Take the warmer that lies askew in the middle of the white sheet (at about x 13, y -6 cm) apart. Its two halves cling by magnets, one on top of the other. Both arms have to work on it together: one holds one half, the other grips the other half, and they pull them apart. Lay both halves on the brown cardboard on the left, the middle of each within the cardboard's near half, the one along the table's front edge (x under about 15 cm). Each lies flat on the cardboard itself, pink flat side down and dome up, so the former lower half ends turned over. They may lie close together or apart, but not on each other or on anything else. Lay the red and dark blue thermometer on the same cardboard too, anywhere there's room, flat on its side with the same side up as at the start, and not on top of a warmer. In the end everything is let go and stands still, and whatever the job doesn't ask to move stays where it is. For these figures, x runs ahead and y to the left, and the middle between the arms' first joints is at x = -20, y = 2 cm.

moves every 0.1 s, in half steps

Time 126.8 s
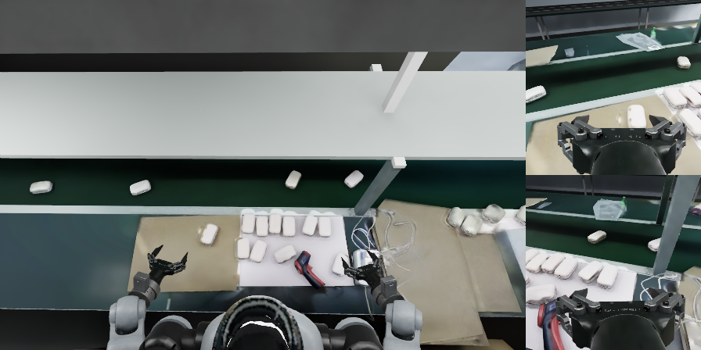C562 R583783318478558578596500527102e578741173 L411778321521555581596502473102e413735172

R476518501493494495494
R450534504484486493494
R442530508484484493500e568492525
R444530505486484491494e574490530
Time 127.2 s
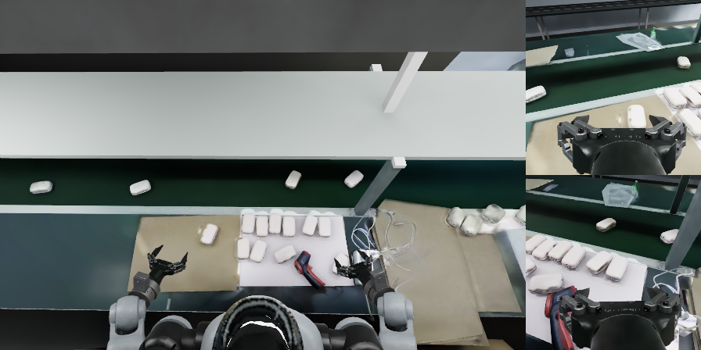C562 R575789318475567570594499534096e588740177 L411778321521555581596502473102e413735172

R436538499484482491495
R443532500486484493500
R445532489486482493494e651412567
R441542473482480491495e647404588
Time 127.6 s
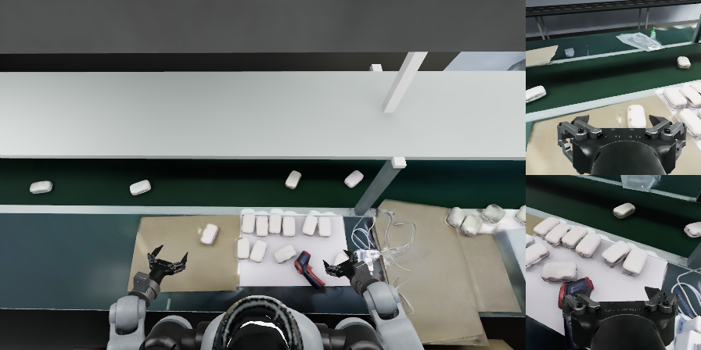C562 R566795318473574562591498542091e608731185 L411778321521555581596502473102e413735172

R443540471482482491500
R446534466484484491495
R448532464486484493500
R451530463488484492500
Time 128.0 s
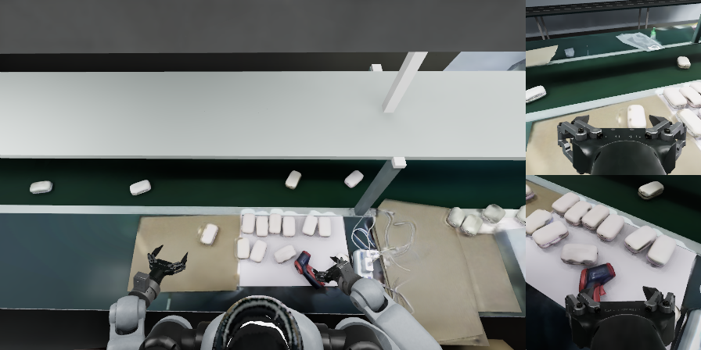C562 R554804311471583549585499553085e628719204 L411778321521555581596502473102e413735172

R471518477493490495500e541466571
R476512483493492497500e531474559
R478514482493492495500
R476512483493492497500
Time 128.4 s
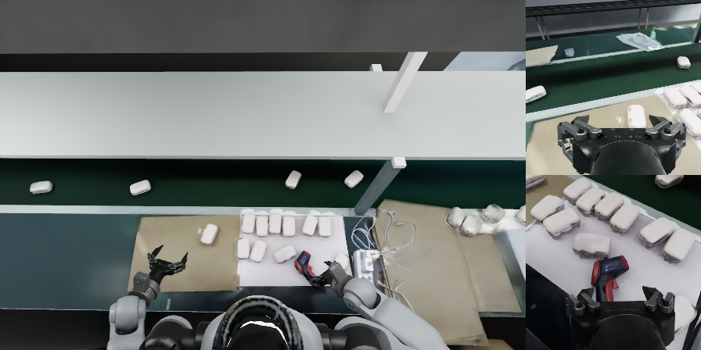C562 R549807307471586542582500557084e633715216 L411778321521555581596502473102e413735172

R479508488496494499500e515492544
R486508491497496496500e515488542
R488506492
R488504492498496498500
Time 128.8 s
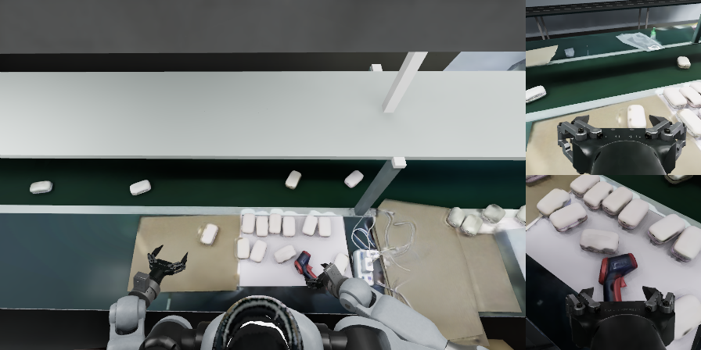C562 R546809304471587539581500559084e635714222 L411778321521555581596502473102e413735172

R491504494e507496525
R491504496498498498500
R491504494498496498500
R493502497e507492523
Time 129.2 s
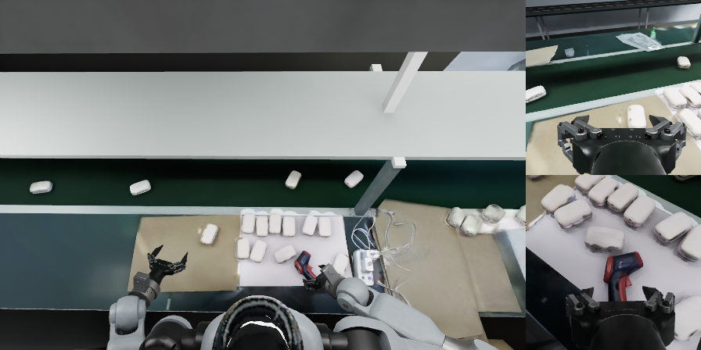C562 R544810303471588537579500561084e636715226 L411778321521555581596502473102e413735172

Re506490519
hold
hold
hold
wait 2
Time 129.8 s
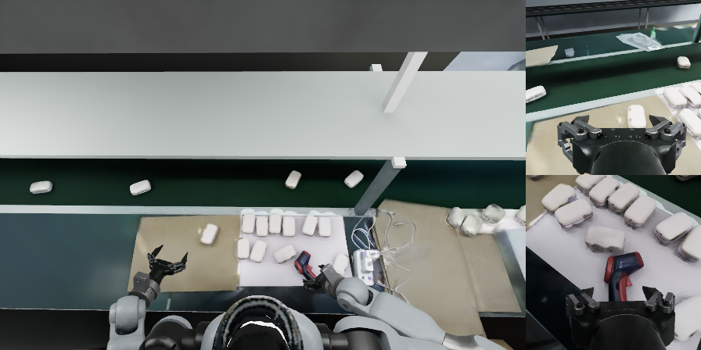C562 R544810303471588537579500561084e636714227 L411778321521555581596502473102e413735172

R498524502500502500489
R497544505500502500489
R498550500498502500492
R500528502e502506520
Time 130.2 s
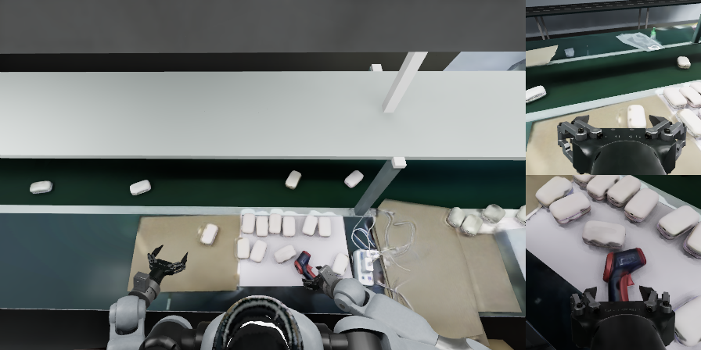C562 R543817304471588538580500560074e635720226 L411778321521555581596502473102e413735172

R500522502498502500492e506498527
R503524505500500498492
R502526502500500500495
R500520500
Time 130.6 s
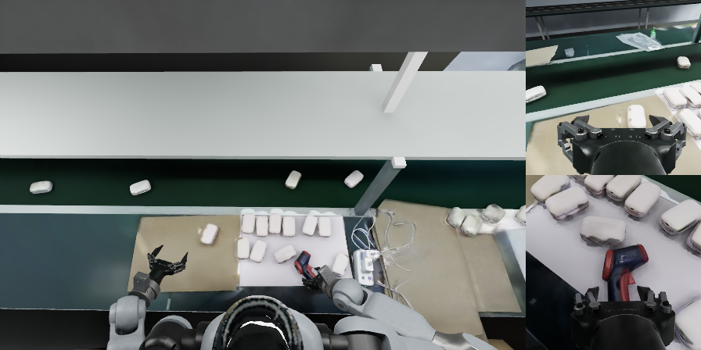C562 R543820304471588538580500560067e635721229 L411778321521555581596502473102e413735172

R500516502e501502516
R498514502e503500522
R503514504
R502516502500502498500
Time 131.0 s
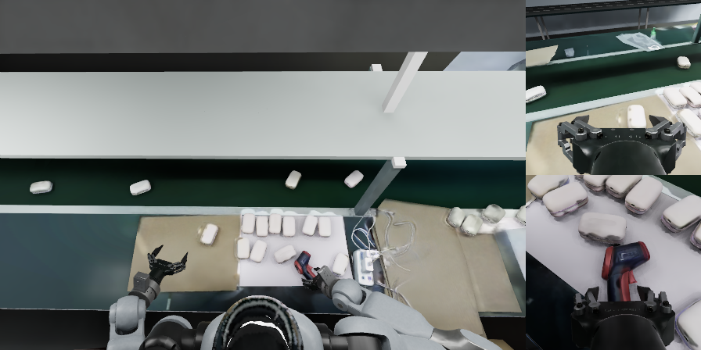C562 R543824304471588538580500560067e635721231 L411778321521555581596502473102e413735172

R500514502
R500508500e503498514
R502504500e505492513
R502500502
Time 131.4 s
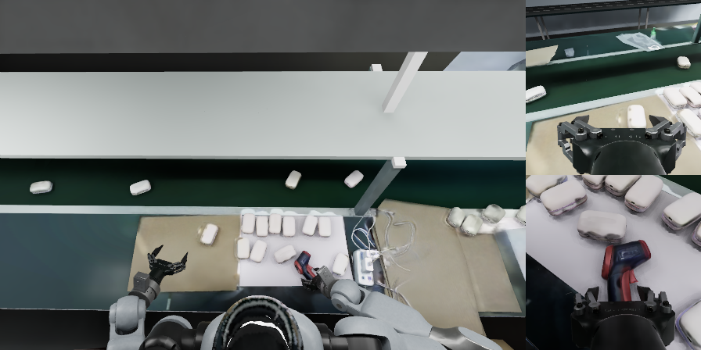C562 R543825304472588538580500559067e635722232 L411778321521555581596502473102e413735172

hold
hold
R502502502500500500460
R502502500500500500460
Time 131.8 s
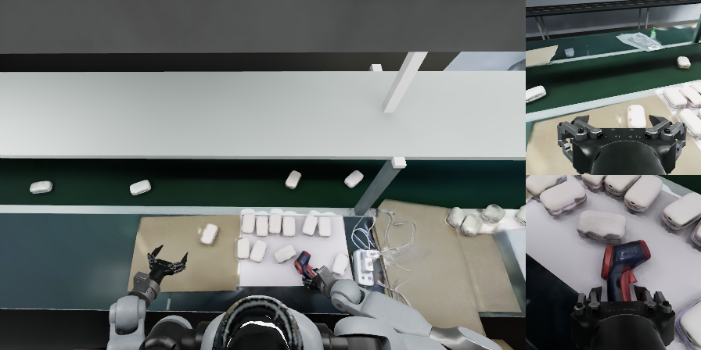C562 R543825305472588538580500559050e635722232 L411778321521555581596502473102e413735172

R500500500500500500460
R500500498500500500460
R500500498500500500460
R500500498500500500460
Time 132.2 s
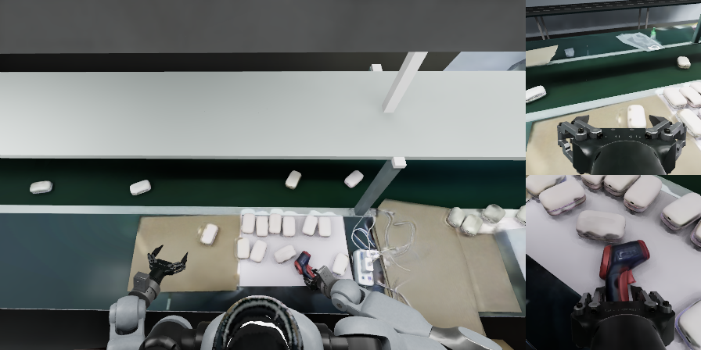C562 R544825305472588538581500559043e635721233 L411778321521555581596502473102e413735172

R498456502500492500490
R497412505500484500490
R472404520504476501490
R449422521504470501490
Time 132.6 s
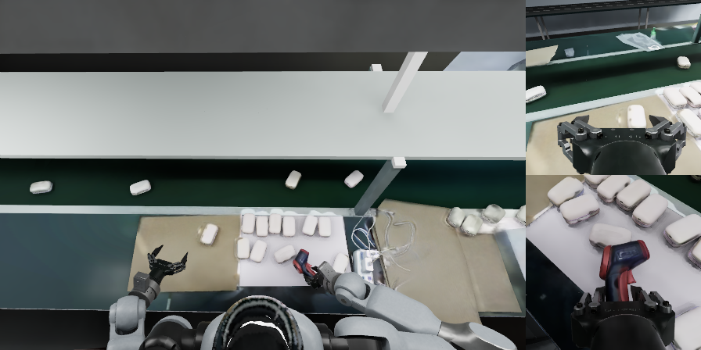C562 R540812305468589533572501569043e638714237 L411778321521555581596502473102e413735172

R433454520503472504490
R428476519502470502490e496488619
R428490517502470500490e488496621
R426496519504470499490e480496629
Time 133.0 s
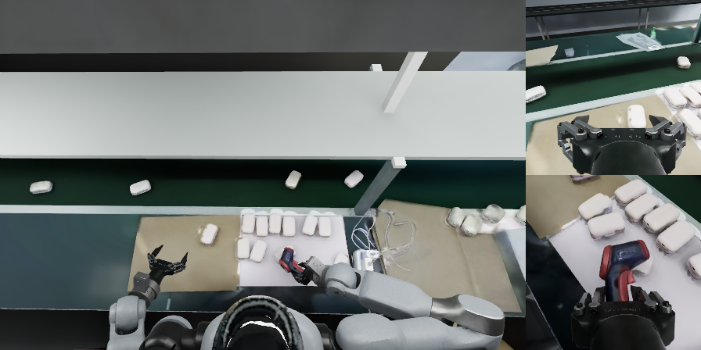C562 R527808306460588526559502581043e636713255 L411778321521555581596502473102e413735172

R427498521504470499490
R432498518504474499490
R434498516502474500490
R430498515502474502490
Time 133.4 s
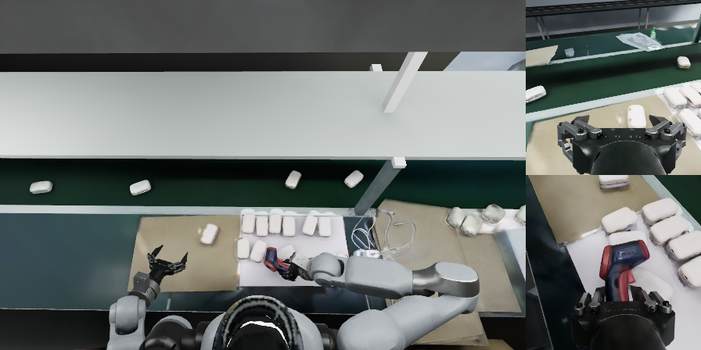C562 R513808308456588519542502591043e630713277 L411778321521555581596502473102e413735172

R434498516502476502490
R433500514500476502490e449490588
R432500516502474500490e441486590
R434498518504474499490
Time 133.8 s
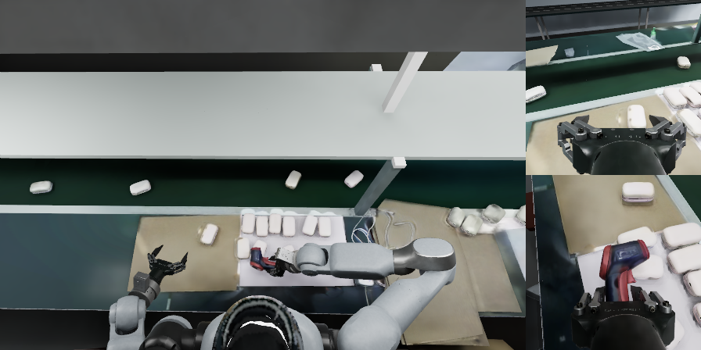C562 R499808310452587511525502597043e619712295 L411778321521555581596502473102e413735172

R431498514502476502490
R430500517502476502490
R432500518502476502490e428470574
R431498520502476502490e420458576
